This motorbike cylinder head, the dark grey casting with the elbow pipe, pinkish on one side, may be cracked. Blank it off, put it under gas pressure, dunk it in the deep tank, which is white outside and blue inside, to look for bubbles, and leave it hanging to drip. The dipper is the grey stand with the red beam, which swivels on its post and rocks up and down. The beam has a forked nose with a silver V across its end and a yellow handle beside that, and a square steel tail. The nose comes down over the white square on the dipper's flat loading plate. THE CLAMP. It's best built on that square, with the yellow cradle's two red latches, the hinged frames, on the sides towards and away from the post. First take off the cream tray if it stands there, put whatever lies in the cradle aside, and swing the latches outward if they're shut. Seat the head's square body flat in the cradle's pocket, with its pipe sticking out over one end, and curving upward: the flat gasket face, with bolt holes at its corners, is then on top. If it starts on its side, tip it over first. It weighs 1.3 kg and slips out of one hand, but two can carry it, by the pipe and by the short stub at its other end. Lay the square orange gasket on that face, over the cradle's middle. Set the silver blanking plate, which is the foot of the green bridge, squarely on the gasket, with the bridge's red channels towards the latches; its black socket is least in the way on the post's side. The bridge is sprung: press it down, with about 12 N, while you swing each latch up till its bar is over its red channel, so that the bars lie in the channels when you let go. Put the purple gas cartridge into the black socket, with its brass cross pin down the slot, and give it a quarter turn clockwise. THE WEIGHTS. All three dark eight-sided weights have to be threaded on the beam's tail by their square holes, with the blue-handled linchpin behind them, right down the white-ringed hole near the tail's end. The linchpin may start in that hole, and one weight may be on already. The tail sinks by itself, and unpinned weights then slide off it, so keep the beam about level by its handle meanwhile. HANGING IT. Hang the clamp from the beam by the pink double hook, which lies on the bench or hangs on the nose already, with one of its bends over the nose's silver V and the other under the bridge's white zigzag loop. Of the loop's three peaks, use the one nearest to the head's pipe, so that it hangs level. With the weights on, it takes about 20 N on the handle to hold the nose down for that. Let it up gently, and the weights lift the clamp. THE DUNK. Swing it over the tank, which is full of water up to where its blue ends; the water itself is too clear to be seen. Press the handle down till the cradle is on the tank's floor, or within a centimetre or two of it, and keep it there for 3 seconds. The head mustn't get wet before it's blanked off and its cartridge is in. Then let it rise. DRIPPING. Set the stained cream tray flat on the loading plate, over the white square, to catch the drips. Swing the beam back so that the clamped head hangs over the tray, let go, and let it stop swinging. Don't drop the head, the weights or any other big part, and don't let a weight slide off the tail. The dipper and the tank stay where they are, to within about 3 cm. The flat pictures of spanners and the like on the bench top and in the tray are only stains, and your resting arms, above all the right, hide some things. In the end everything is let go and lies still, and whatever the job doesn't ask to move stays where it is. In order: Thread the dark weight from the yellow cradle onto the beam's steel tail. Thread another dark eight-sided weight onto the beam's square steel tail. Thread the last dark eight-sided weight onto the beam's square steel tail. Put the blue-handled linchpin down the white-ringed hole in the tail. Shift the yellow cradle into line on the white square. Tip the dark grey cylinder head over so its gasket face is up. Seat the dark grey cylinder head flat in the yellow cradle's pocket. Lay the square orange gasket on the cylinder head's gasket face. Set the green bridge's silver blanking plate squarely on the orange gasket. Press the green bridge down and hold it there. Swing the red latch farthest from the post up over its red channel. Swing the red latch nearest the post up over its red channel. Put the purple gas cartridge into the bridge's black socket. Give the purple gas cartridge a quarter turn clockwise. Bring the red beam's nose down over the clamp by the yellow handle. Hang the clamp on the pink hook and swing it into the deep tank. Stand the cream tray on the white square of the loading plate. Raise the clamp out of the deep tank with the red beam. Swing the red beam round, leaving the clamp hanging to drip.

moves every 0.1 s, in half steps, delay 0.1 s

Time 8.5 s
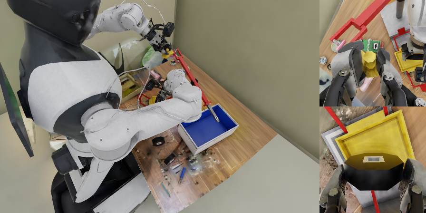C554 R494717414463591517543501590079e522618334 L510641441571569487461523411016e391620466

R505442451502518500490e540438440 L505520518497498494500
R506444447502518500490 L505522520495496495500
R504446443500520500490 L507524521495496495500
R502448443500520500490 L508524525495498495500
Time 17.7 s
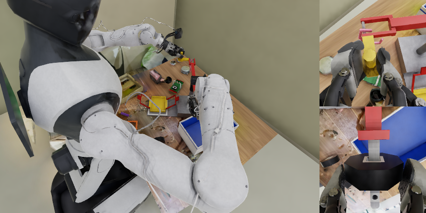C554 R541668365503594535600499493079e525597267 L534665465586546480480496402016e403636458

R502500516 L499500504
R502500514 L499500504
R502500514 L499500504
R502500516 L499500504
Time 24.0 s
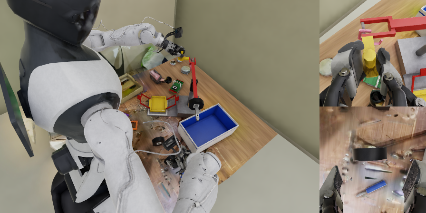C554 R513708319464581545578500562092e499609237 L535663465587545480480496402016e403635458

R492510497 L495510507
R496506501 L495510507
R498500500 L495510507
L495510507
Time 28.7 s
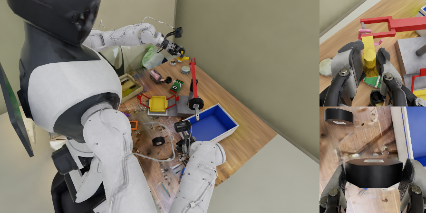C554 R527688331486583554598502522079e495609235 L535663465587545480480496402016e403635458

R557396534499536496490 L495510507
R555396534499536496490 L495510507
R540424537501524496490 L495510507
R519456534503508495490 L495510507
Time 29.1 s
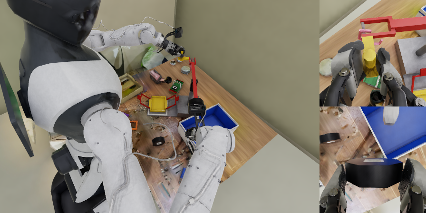C554 R537671337501584554600501497079e496607236 L535663465587545480480496402016e403635458

R508482525502502498490 L495510507
R509482521 L495510507
R509482519502502498490 L495510507
R510484517 L495510507
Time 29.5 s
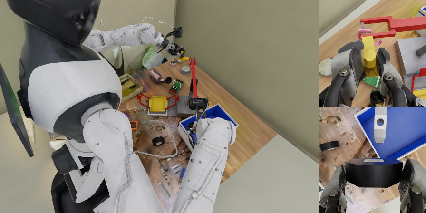C554 R538669340502585553600501496079e500608238 L535663465587545480480496402016e403635458

R510484517502504498490 L495510507
R510482517 L495510507
R508484513 L495510507
R505488509 L495510507
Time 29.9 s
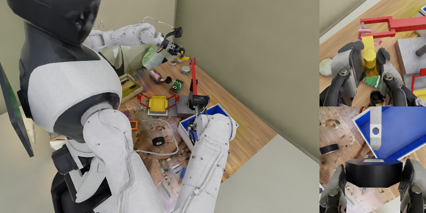C554 R539668342503585553600501494079e501608239 L535663465587545480480496402016e403635458

R507490505 L495510507
R505490505 L495510507
R505490505 L495510507
R505490505 L495510507
R503494504 L495510507
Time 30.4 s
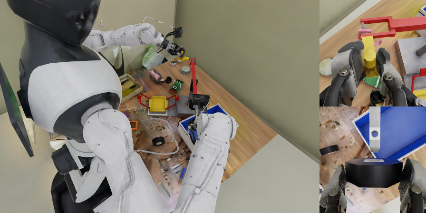C554 R539667343503584553600500494079e502608239 L535663465587545480480496402016e403635458

R502496502 L495510507
L495510507
L495510507
L495510507
L495510507
R501502506 L495510507
R502504512502502500490 L495510507
R502504512 L495510507
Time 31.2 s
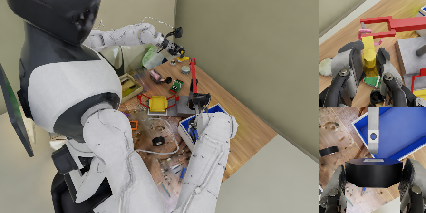C554 R540666344504584555600499493079e502608240 L535663465587545480480496402016e403635458

R497508510 L495510507
R497508510 L495510507
R497506510 L495510507
R500504512 L495510507
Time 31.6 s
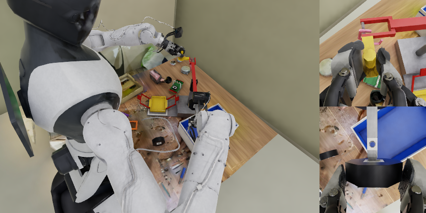C554 R540667346504584554600499493079e504608241 L535663465587545480480496402016e403635458

R500502514 L495510507
R500500512 L495510507
R500500514 L495510507
R500500516 L497510507
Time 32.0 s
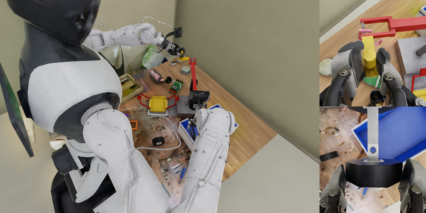C554 R540667349504584554600500493079e506608242 L535663465587545480480496402016e403635458

R500500514 L497510507
R500500514 L495508507
R502500514 L495508507
R502500512 L497508505
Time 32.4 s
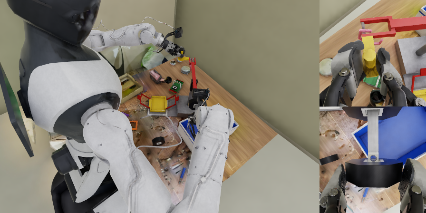C554 R540667351504584554600500493079e508609244 L535663465587545480480496402016e403635458

R502500512 L497508505
R500500514 L495508505
R500500514 L495508507
R500500514 L497508505
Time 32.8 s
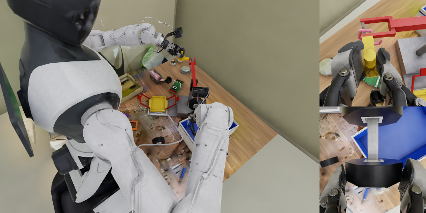C554 R540668354504584554600500493079e510609246 L535663465587545480480496402016e403635458

R502500514 L497508505
R502500512 L497508505
R502502512 L497508505
R500502514 L497508505
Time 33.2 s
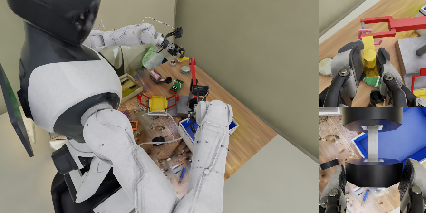C554 R541668356504584554600500493079e512609248 L535663465587545480480496402016e403635458

R500500512 L497508505
R502502512 L497508505
R502502514 L497508505
R502502512 L497508505
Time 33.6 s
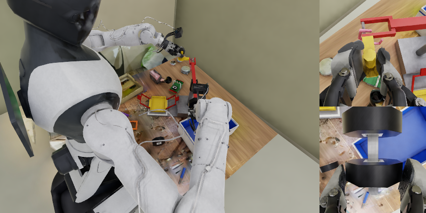C554 R541668359504584554600500493079e514609249 L535663465587545480480496402016e403635458

R502502512 L497508505
R502502514 L497508505
R502502512 L497508505
R502502512 L497508505
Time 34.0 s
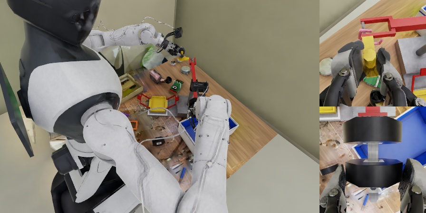C554 R541668361504584554600500493079e516609251 L535663465587545480480496402016e403635458

R502502512 L497508505
R502502512 L497508505
R502502512 L497508505
R502502514 L497508505
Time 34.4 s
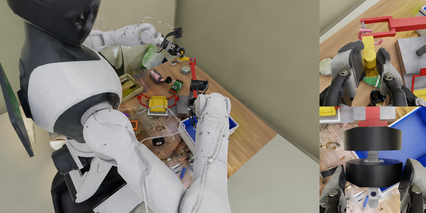C554 R541668364504584554600500493079e517609253 L535663465587545480480496402016e403635458

R502502512 L497508505
R502502512 L497508505
R502502512 L497508505
R501502510 L497508505
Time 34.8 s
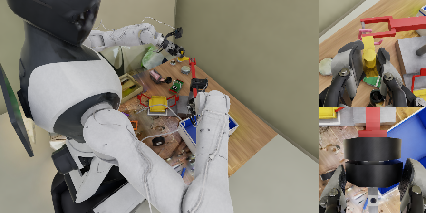C554 R541668366504584554600500493079e519610256 L535663465587545480480496402016e403635458

R501502506 L497508505
L497508505
R500500500 L497508507
L497508507
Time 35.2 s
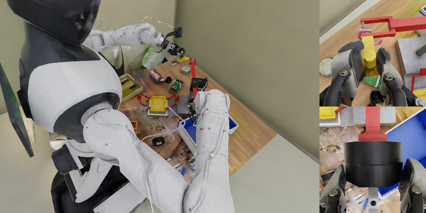C554 R541668367504584554600500493079e519610256 L535663465587545480480496402016e403635458

L497508507
L497508507
R500500500500500500514 L497508507
R500500500500500500511 L497508507
R500500500500500500509 L497508507
R497510494 L493514507
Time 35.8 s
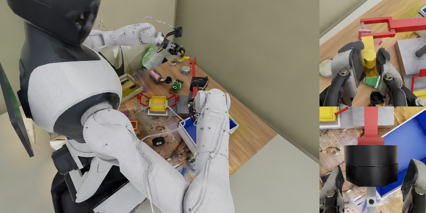C554 R542667368504583555600499493088e519610256 L535662465587544480480496402016e403635458

R497510494 L493516507
R497506496 L493516507
R498504498 L493518507
L493518507
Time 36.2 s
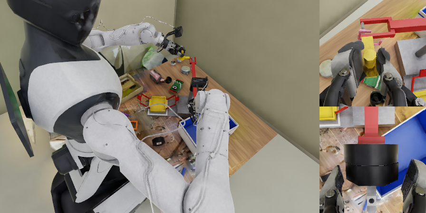C554 R542668367504584555600500493088e519610256 L535662465587544480480496402016e403635458

L493518507
L493518507
L493518507
L493518507
L493518507
L493518507
L493518507
R498470484 L493518507
R498440470 L493518507
R477424465508494497500 L493518507
R450430463512490498500 L493518507
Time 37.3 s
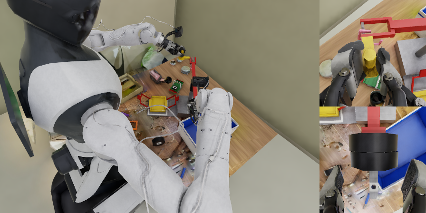C554 R539660362503583555600501494088e515609252 L535662465587544480480496402016e403635458

R434454465510488499505 L493518507
R435468471512488498505 L493518507
R432478475512488500500 L493518507
R436500477512490498500 L493518507
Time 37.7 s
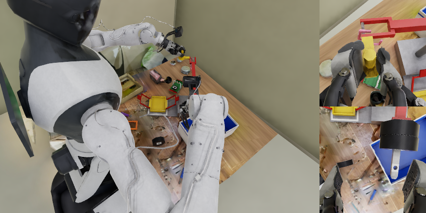C554 R528653356498580560600501502092e507608243 L535662465587544480480496402016e403635458

R438520477510488499500 L493518507
R438534475508488501500 L493518507
R451548481506492501500 L493518507
R460562486504494501500 L493518507
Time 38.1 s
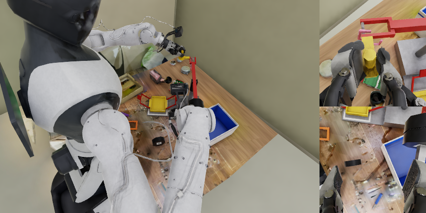C554 R516658352494575566600499510092e496608235 L535662465587544480480496402016e403635458

R464568487505494503500 L493518507
R475542492e489484493 L493518507
R477542491e495484497 L493518507
R475556492502496500500 L493518507
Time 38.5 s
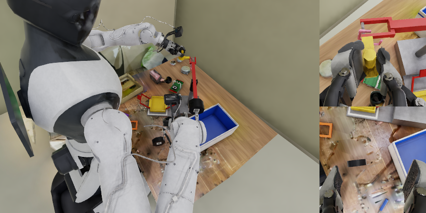C554 R511668350492573567599500512092e492606234 L535662465587544480480496402016e403635458

R466570489505494503500 L493518507
R477542491 L493518507
R479544491501498504500 L493518507
R479554493504496499500 L493518507
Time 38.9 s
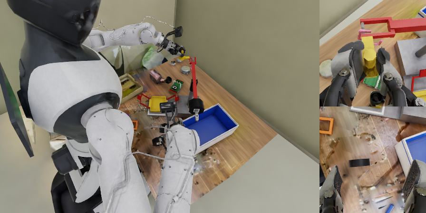C554 R507679349490572569599499515092e493605234 L535662465587544480480496402016e403635458

R470570486502494502500 L493518507
R479544491 L493518507
R479544493503498504500 L493518507
R477554493506496501500 L493518507
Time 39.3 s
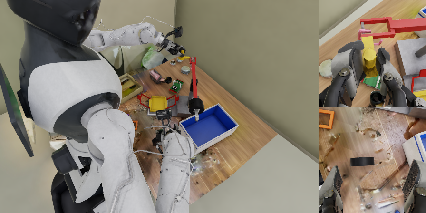C554 R503689347488570570598500518092e495606235 L535662465587544480480496402016e403635458

R472566486 L493518507
R480544491 L493518507
R483534494502498502500 L493518507
R485532496 L493518507
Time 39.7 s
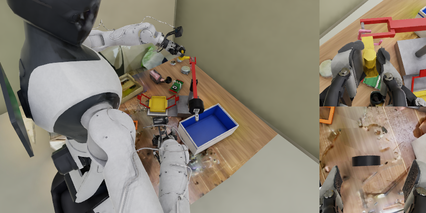C554 R499699346486568572598499520092e499607237 L535662465587544480480496402016e403635458

R485532494500496502500 L493518507
R487524496 L493518507
R492520497 L493518507
R492516497502498500500 L493518507
